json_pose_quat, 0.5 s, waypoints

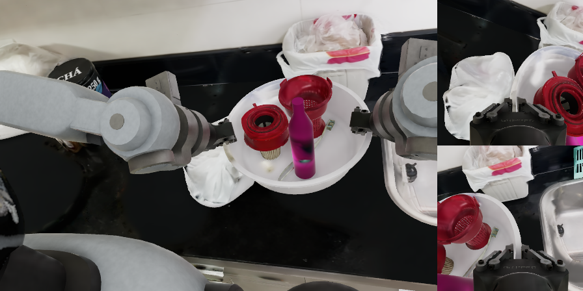R 414 -301 176, 59 14 -79, -9 -96 -25, 12. L 410 -50 182, 59 -15 -79, 10 -96 25, 10. Camera -47 -222 700, 62 28 -73, 13 -96 -26
{"right": {"position": [0.414, -0.301, 0.176], "rotation": [0.104, -0.944, 0.083, -0.303], "gripper": 0.012}, "left": {"position": [0.410, -0.050, 0.182], "rotation": [0.106, 0.942, 0.086, 0.306], "gripper": 0.010}}

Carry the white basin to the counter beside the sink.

{"right": {"position": [0.374, -0.328, 0.103], "rotation": [0.103, -0.944, 0.087, -0.301], "gripper": 0.000}, "left": {"position": [0.370, -0.076, 0.106], "rotation": [0.102, 0.944, 0.084, 0.302], "gripper": 0.000}}
